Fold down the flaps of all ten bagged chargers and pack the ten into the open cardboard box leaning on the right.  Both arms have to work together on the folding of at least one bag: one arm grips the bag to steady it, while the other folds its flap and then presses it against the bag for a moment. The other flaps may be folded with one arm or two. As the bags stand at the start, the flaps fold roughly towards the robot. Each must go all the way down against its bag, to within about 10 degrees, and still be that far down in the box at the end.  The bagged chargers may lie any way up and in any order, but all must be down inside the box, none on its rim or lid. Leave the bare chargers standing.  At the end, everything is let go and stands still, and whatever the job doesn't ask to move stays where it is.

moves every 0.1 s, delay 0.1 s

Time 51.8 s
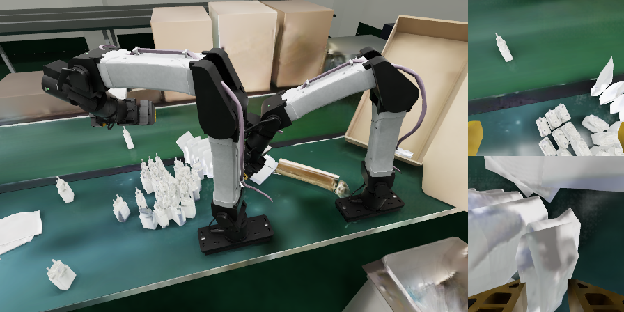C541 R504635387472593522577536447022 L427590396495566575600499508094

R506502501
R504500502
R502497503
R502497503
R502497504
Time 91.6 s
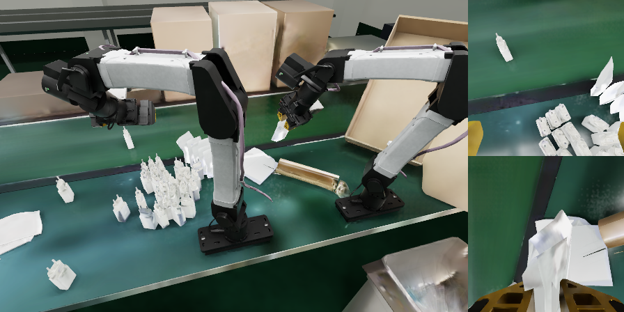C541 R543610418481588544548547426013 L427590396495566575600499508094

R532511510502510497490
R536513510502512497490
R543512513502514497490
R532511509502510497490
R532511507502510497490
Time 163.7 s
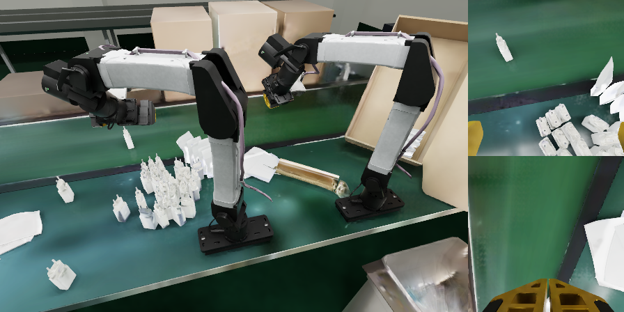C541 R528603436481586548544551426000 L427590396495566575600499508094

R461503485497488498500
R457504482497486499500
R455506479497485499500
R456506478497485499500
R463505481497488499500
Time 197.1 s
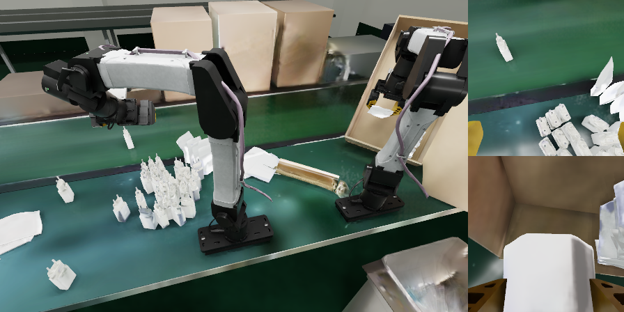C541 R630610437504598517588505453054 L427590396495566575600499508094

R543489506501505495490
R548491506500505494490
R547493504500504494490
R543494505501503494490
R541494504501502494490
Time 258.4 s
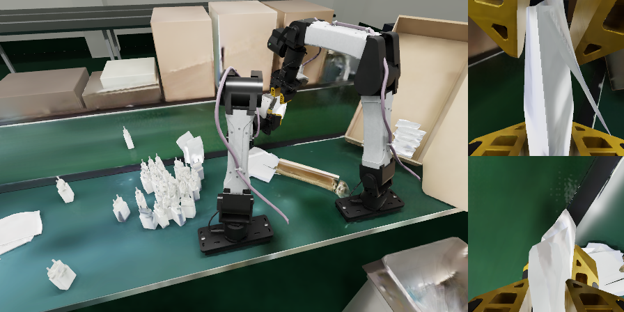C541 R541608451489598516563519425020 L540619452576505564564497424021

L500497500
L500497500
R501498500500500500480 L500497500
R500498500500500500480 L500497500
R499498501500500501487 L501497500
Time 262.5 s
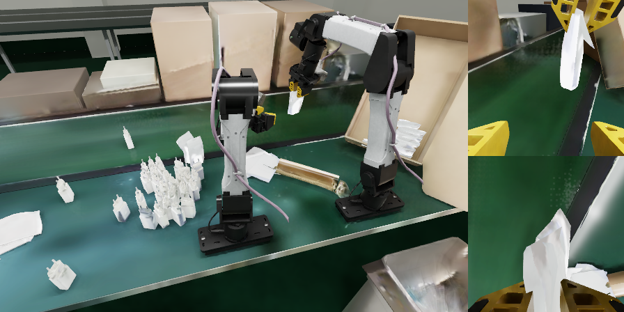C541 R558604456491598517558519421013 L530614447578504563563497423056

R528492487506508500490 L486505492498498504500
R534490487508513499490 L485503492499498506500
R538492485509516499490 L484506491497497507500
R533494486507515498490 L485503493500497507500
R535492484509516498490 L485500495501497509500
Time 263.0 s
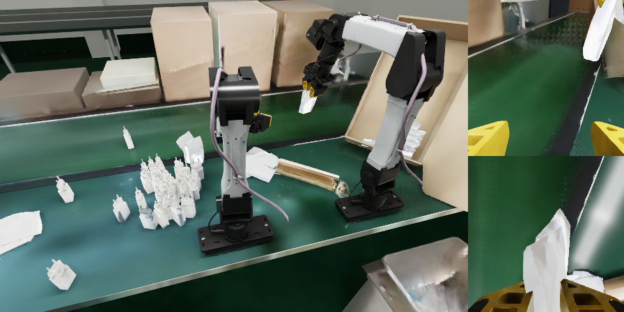C541 R569601451491596527547528416013 L526614444576512564565495424056

R537494483510518498490 L483503494497497510500
R534497484507516498490 L485499497501497509500
R535495484508517498490 L483491502505497511468
R538497482509519498490 L481493502502497512468
R533500484507516497490 L482495503502497511485
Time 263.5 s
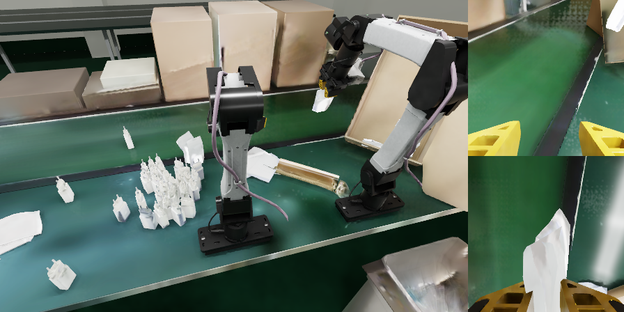C541 R581598445497593538530537412013 L522616440574525563566493425033

R535498484509517498490 L480492505504496513500
R538501483509518498490 L479494503501496514500
R534503484506516497490 L480495503502496513500
R535503485508517497490 L477493505503496515500
R539507486509518497490 L475495503499495516500
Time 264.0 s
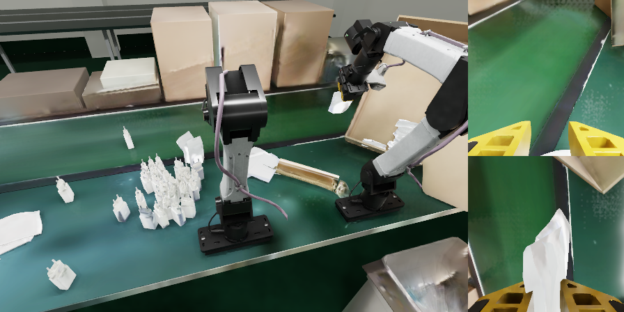C541 R593597439506588547511547412013 L517614439569537562568496427025

R534508486506516497490 L477496503501496514500
R536509488507516497490 L474493504501496516500
R540513491508518498490 L471495501497495518500
R534514490505515498490 L474495503499496516500
R534516492505515498490 L470493503500496519500
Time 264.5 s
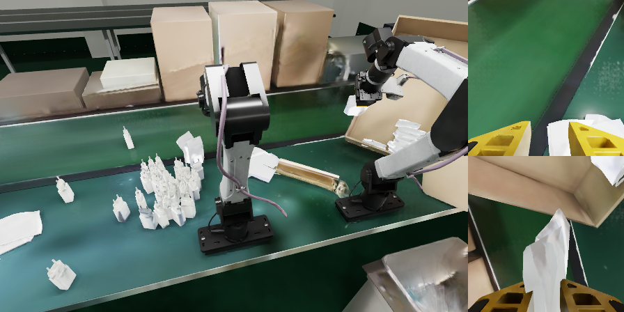C541 R605599435516583554494556417013 L512613437562551560571497430025

R536519495507517498490 L466496500495495521500
R529518494504513498490 L471497501497496518500
R527519494504513498490 L468496503498496520500
R528521497506514498490 L465499498493495521500
R530526496506516498490 L459498497491494523500
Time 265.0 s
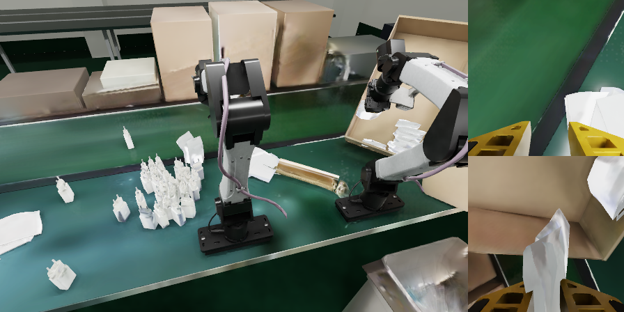C541 R617604435527576558478564427013 L503610435547568557573506432025

R528528495504516498490 L456499498491494525500
R525527496504515498490 L455503498489494525500
R523526496503514498490 L455507496487493525500
R520525495502512499490 L454508495486493526500
R517526495501510499490 L453507494486493526500
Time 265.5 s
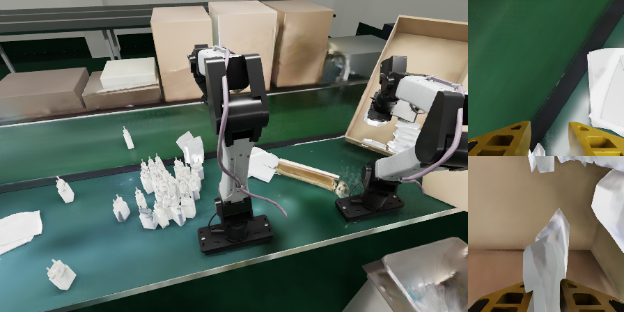C541 R626613437538571560466570438013 L491607433523584549574517435025

R514526495500508499490 L454507493486493525500
R512527495499507499490 L456507492486494524500
R511527495498505499490 L459507492486494522500
R510527494498505499490 L462507492487494521500
R509527494497503498490 L465508492489495518500
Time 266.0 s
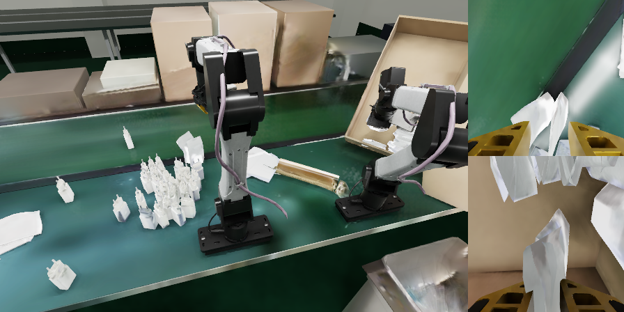C541 R630620437542569559461573444013 L479606430497593536572527437025

R507527494497502499490 L468508491489496516500
R506527494497502499490 L471508491491497513500
R504528494497501499490 L471508491492497511500
R502522494496500499490 L477507492493498508500
R502516493496500499490 L479509492494498506500
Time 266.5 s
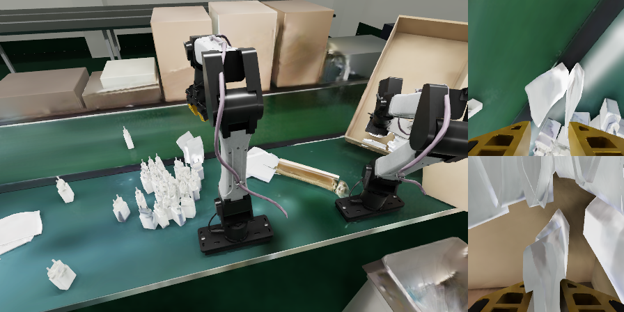C541 R632627438544568559459573445013 L471607427482594528570533437025

R501510494497500498490 L481510492494499505500
R501510494497500498490 L481510491494499504500
R501510494497500498490 L485511493495499504500
R502509494 L487512492495499503500
R502507495 L487513491495500502500
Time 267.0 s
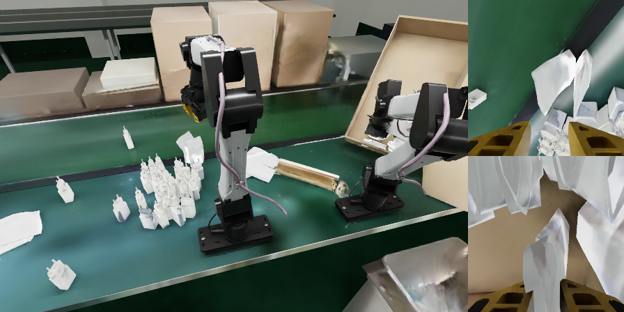C541 R632629437543569558459572444013 L467606425478594527570534437025

R502503497 L486514489495499502500
R502502498 L487515488495500502500
L490514489495500501500
L492511490496500501500
L494509492496500501500
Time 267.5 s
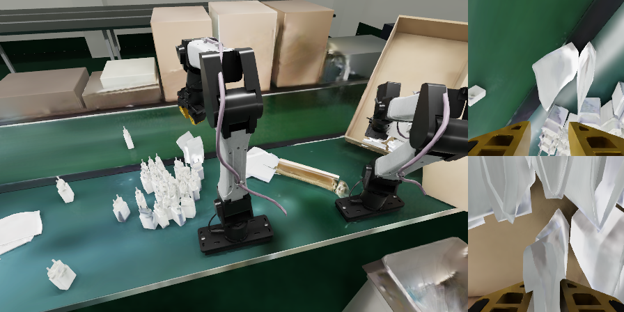C541 R632630436545570556461572443013 L465608424477594525570534437025

L495509493496499501500
L495509493497499501500
L495508493497499501500
L495507494497500501500
L497504496
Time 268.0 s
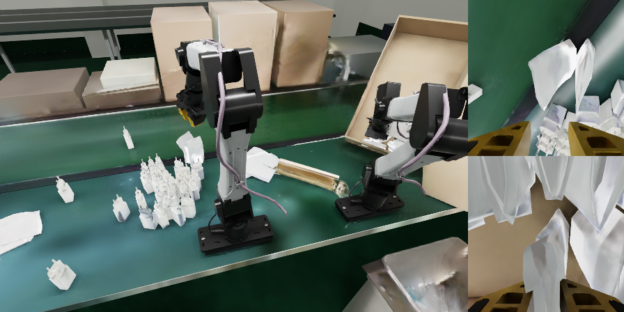C541 R633630436545570556461572443013 L464610423477594524570533436025

L498503498
L499501499
hold
hold
hold
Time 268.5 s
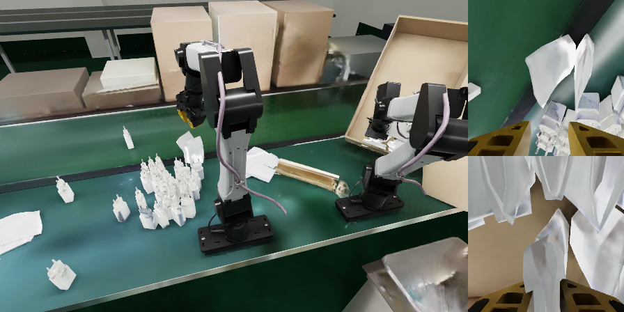C541 R633630436545570556461572443013 L463610422477595523569532435025

R499500500500500501514 L504514497500498500500
R499499500501500501510 L509528494
R499499500501500501507 L510526492499497500500
R492487494 L508521495
R486475487 L506517500
R489471492503500500500 L506513500
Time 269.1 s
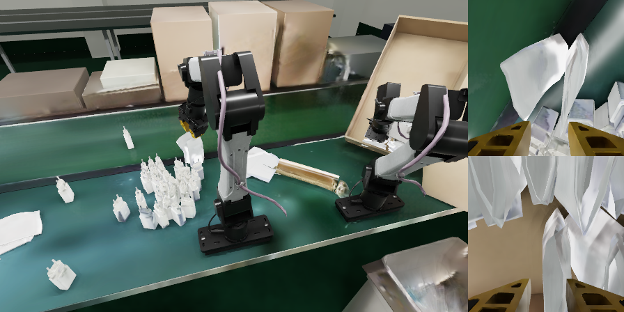C541 R631631433544573553460569440023 L464619420475594522570533437025

R484459502505497498500 L506513498
R477458503502493499500 L505513500
R473456502501491499500 L505514500
R471458507502489499500 L506514500
R469464510500487499500 L506515500
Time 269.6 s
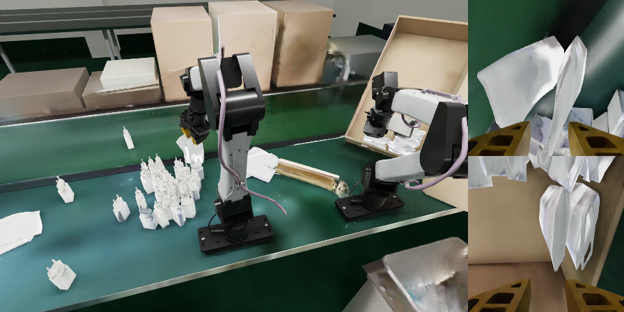C541 R624623429540575552464565433023 L464625420475594522570534437025

R466471512497485500505 L507514499
R465476514496484500505 L507511499
R464480516495484500500 L506507500
R463483515494483500500 L505504501
R461482516495482501500 L505503501
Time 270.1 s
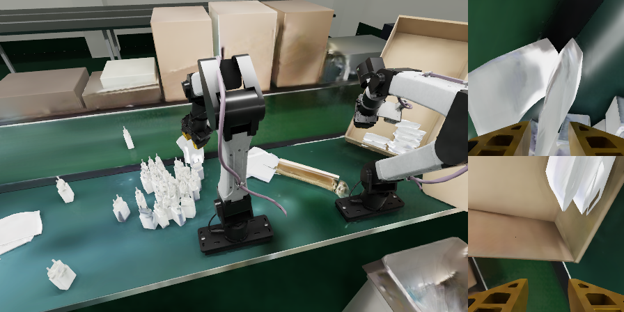C541 R609615432528581552481558421027 L465629419475594522570534437025

R459483515495481501500 L505502501
R457484514494480502500 L504500502500499499488
R457485513493480502500 L504499502500499499488
R456484513493481502500 L503499502500499499482
R455484512494481502500 L502499502500500499487
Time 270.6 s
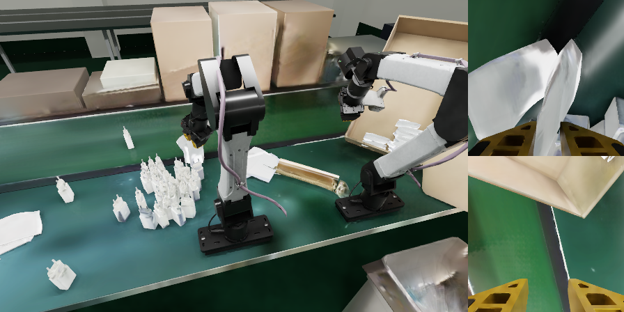C541 R595612437517587547500548412027 L465629419475594522570534437008

R455485510494481503500 L502499502
R456485509494481503500 L503499502
R455485507494482503500 L513488501
R454485507494482503500 L522477499
R453485505494483503500 L531475501502498500500
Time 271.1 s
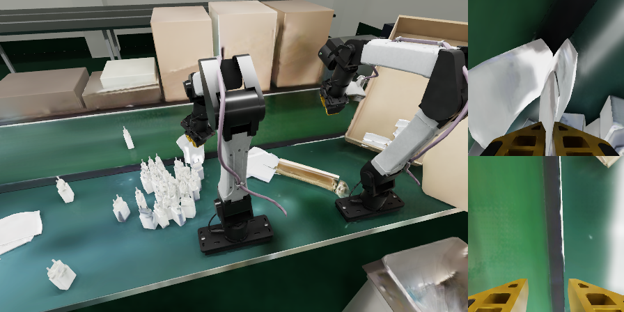C541 R580609441508592540520538409027 L468629417476595519570531436002

R454485504494483503500 L533474505506494502500
R454485501494483503500 L531480500507491502500
R454485499494483503500 L526485493506489502500
R456486497494484503500 L520489486505488502500
R458488496494485503500 L517495479503489501500
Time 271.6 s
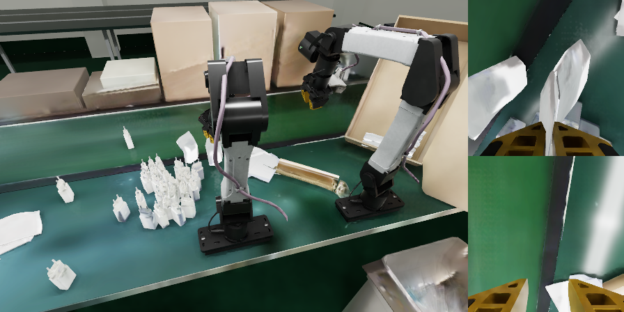C541 R565606442501595531537528412027 L482623416475595520572532438001

R462489495495487503500 L513499476501489501500
R464490494495488503500 L511500477501490501500
R467490493496488504500 L508500479501491501500
R469491493496489503500 L507501480501492501500
R471492492496490503500 L506502481501493501500
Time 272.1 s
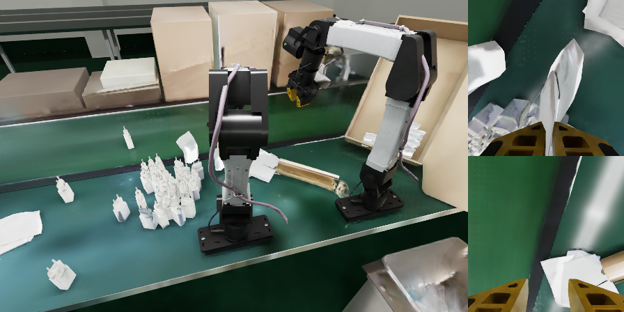C541 R553604441496597524549523416027 L488622407473594518577533445002

R472493491496490503500 L505503482501494501500
R473493491496490503500 L504505482501495501500
R473493490496491503500 L503506483500496501500
R473494490496491503500 L502509485500497501500
R474495490496491503500 L502512487
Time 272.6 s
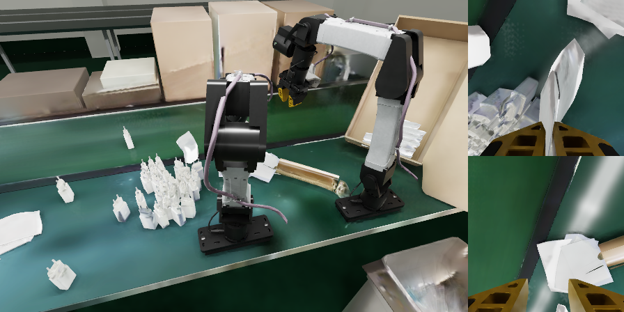C541 R546603438494598518557519420027 L491624400472594518580533449002

R480495492497493503500 L501509491
R485495494498495503500 L500509496
R489495495499496502500 L499509499
R490495495499496502500 L499510498
R491495496499497502500 L498507498
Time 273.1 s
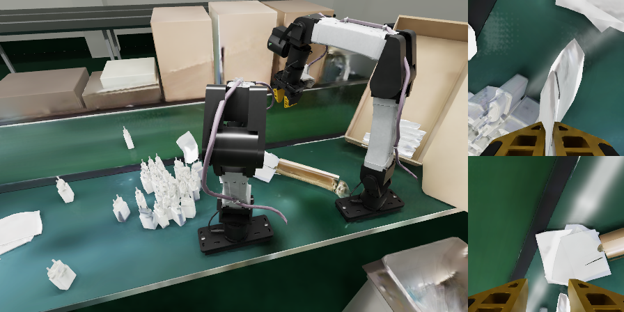C541 R542603437492598516560517422027 L492628397472594517580533450002

R491495496499497502500 L498503499
R493496497500498502500 L498501499
R495498498 L499501499505500508500
R498499499 L499502499508500515500
L498501498511498519500
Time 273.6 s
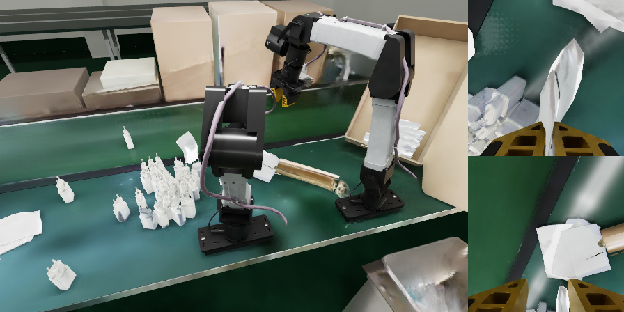C541 R540602436490598515562518424027 L493629397469593520578536449002

L494500499513496522500
L493500498514495522500
L493500498514495522500
L493500498515495522500
L492500498515495523500
